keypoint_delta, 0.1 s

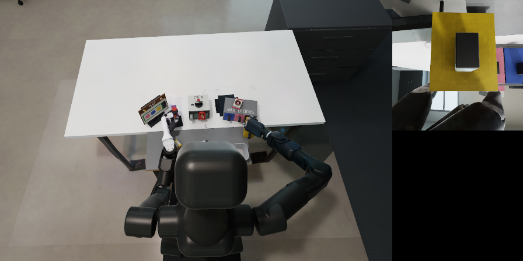R 284 1100 632, 10 50 86, -99 0 12, 56, tips 1 85 170, 0 156 180, -12 94 122, -29 102 125, -46 106 121. L -131 1067 663, 67 0 75, -75 -2 67, 34, tips -3 102 158, -3 161 162, 11 110 106, 31 106 108, 49 108 108. Camera 1174, -1 89 46, 100 1 0

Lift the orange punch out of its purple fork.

R501507508504500499495500500t500500500i500499500 L500501500525498477474497523t500505499i500494499
